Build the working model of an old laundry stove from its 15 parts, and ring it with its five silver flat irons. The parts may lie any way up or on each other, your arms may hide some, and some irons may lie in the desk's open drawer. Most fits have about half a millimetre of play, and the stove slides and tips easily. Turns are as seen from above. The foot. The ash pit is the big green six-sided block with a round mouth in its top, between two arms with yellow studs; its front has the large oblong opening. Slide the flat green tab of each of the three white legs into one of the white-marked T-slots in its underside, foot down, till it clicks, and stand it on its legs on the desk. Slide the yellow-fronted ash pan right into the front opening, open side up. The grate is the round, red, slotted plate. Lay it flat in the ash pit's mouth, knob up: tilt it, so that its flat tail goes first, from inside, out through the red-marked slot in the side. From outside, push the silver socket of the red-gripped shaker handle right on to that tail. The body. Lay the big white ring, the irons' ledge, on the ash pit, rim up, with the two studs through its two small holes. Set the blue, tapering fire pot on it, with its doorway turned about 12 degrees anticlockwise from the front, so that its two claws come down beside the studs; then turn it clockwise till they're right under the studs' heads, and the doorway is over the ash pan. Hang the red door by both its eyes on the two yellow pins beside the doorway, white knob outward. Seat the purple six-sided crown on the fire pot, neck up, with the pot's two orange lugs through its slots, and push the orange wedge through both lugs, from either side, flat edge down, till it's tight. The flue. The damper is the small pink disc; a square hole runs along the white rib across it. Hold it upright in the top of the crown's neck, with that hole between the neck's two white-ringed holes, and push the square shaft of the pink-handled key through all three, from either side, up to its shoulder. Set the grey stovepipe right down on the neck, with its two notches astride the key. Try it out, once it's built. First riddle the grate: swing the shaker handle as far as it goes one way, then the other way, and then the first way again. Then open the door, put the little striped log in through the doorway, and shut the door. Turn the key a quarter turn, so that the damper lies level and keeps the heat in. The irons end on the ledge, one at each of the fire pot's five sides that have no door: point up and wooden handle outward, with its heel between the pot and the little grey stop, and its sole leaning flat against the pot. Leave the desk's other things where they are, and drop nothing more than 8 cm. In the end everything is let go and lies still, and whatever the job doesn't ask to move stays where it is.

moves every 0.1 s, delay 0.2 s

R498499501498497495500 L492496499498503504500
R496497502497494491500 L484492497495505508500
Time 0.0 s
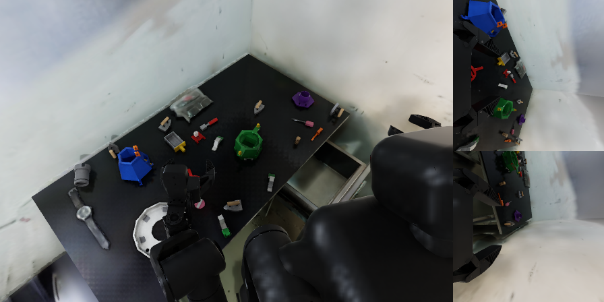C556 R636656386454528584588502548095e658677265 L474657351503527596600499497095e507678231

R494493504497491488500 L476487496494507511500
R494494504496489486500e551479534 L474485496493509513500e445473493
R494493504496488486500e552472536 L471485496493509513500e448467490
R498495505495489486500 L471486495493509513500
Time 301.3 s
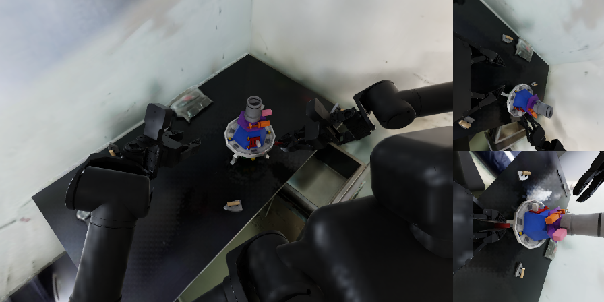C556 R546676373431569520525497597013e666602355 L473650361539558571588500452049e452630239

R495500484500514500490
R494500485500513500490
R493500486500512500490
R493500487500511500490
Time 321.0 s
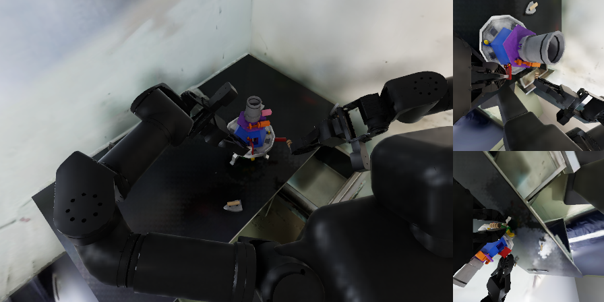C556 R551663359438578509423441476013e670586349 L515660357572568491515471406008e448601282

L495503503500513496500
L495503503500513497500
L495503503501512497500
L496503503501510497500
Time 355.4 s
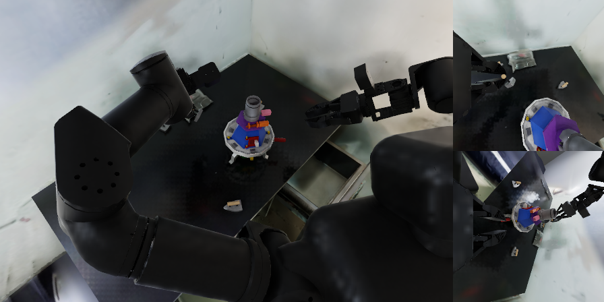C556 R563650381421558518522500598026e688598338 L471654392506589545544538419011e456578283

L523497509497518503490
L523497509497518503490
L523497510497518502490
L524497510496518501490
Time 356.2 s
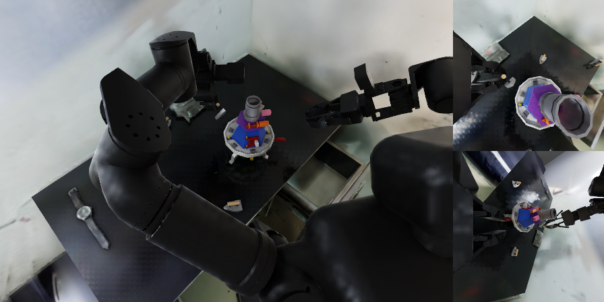C556 R563650381421558518522500598026e688598338 L491655398520594526492528404011e464577299

L523498511497517499490
L523498510497517498490
L524497511497518497490e516522529
L513498508499510498490
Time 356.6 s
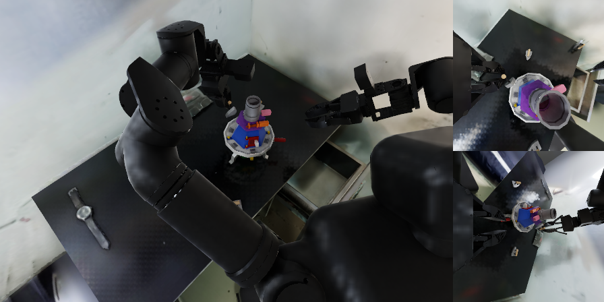C556 R563650381421558518522500598026e688598338 L501655401527595514466523409011e470581310

L513499507500508498490
L515497506499510498490
L517498506498510497490
L508498505499505498490
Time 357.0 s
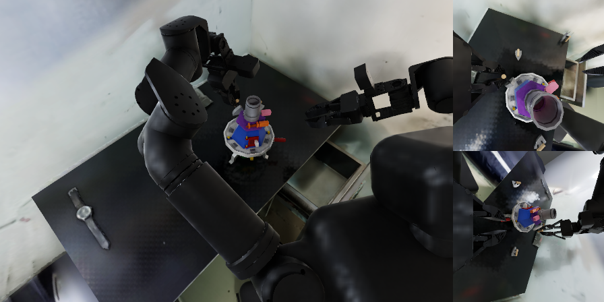C556 R563650381421558518522500598026e688598338 L508655403531595506451521415011e475587318

L504501501501503499490
L504501497
L504501496500502499490
L503500497500502499490
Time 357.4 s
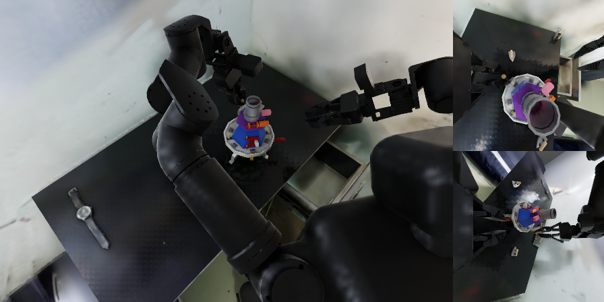C556 R563650381421558518522500598026e688598338 L512656403534594501445521419011e478591323

L503501498
L504501498500502499490
L503501497500503499490
L502500498
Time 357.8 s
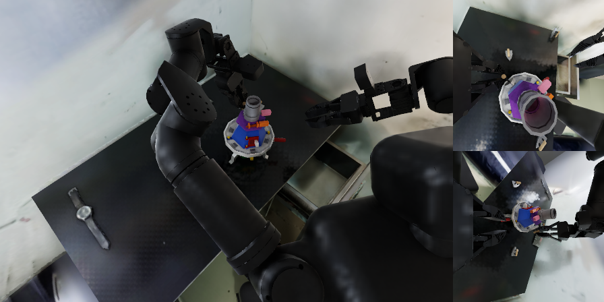C556 R563650381421558518522500598026e688598338 L513657402535594500443521421011e478591322

L501498500
L501497501
L500497502
L500497502
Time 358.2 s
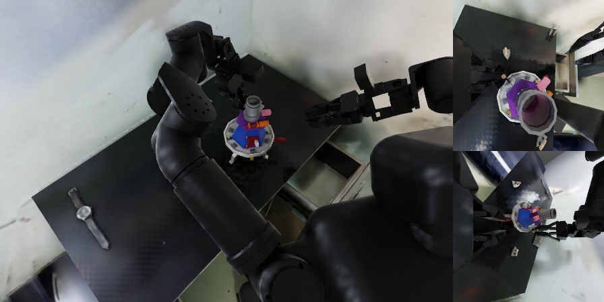C556 R563650381421558518522500598026e688598338 L514658401535594499441521422011e478592322

L500496502
L500496502
L500496502
L500497501
L500497501
L501497501
L501497501
L500497502
L500497502
L500497502
L500496501
L500497501
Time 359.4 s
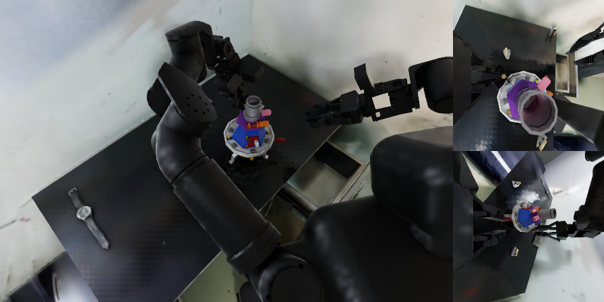C556 R563650381421558518522500598026e688598338 L514658401535594499441521422011e477592322

L501499499
L501502497
L500502497
L500501498
hold
L499498501
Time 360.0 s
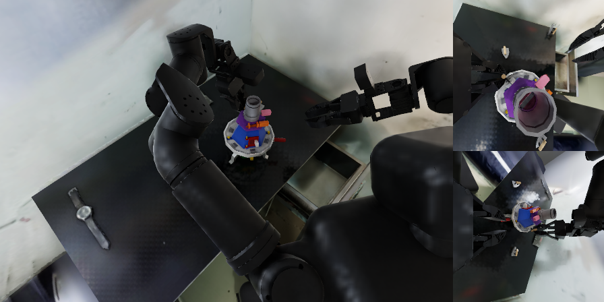C556 R563650381421558518522500598026e688598338 L515660399536593498441521422011e477592322

L499500501500499501490
L499502500499500501490
L499501500
hold
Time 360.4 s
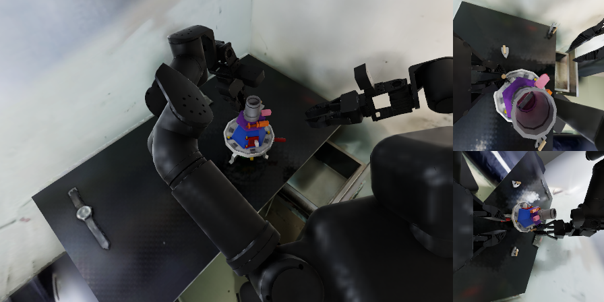C556 R563650381421558518522500598026e688598338 L515661399535594498441520422011e476592321

L500499500
hold
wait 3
R512507507501505501500 L500498501500500500514
R523514513502509502500 L500498501500500500512
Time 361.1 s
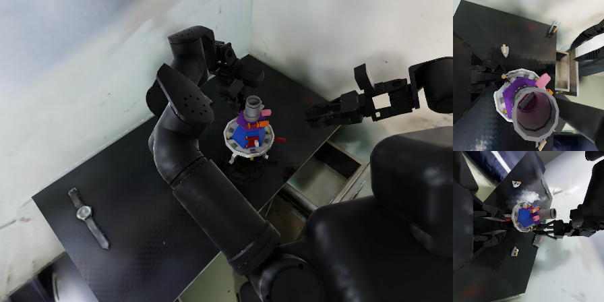C556 R563650381421558518522500598026e688599337 L515661399535594498441520422011e477592322

R521516509501507502500 L500499501501500500509
R520515508501507502500 L499496501
R524517513502509503500 L498493501
R528520514501510503500 L497491501
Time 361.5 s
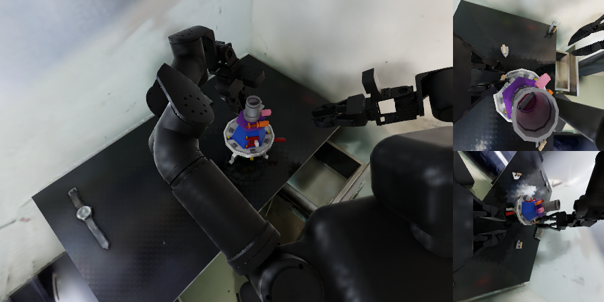C556 R570654386421555528532497595026e693603332 L515661399535594498441520422021e477592322

R518515507500507502500 L498493501
R517513508501507502500 L494487500501499500500
R522516512502508503500 L490481499501498499500
R529521514501510503500 L489476500
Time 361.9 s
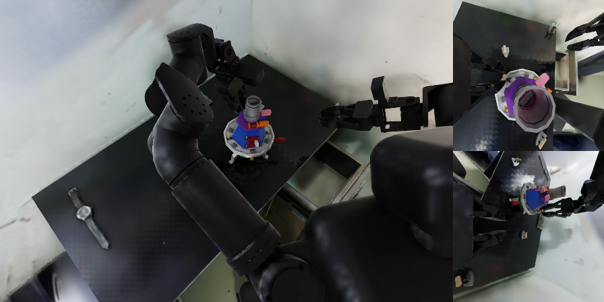C556 R580659391423551539543496590026e698608325 L514659398534594498441520422021e476591321

R520515509501507502500 L493484500
R519514509501507503500 L490490494503496497500
R524516513502509504500 L483493486505492494500
R531523516501510503500 L477493482505491494500
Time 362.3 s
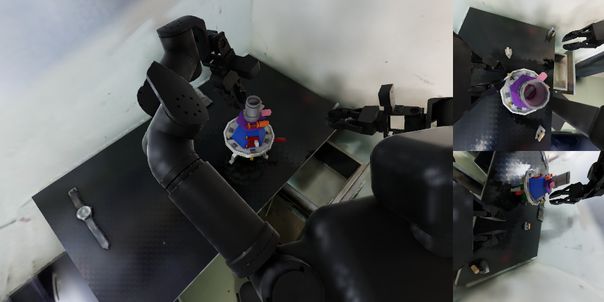C556 R588665396426546549553495584026e701611319 L510653397536593500443522421021e473589318

R520516510501506502500 L487495487503495497500
R520515510501507502500 L488497487503495496500
R525516513502509504500 L484498483504492494500
R531522515502510504500 L477499480504490493500
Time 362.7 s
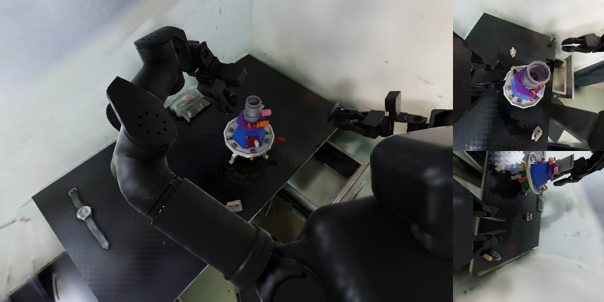C556 R597670401430540559563495578026e703614315 L504651391543590509452531418021e463587305

R521517509501507502500 L488498487503494495500
R520517509501506502500 L488498487503494495500
R523517514502508504500 L484498483505493493500
R529524515502510504500 L478499480505491492500
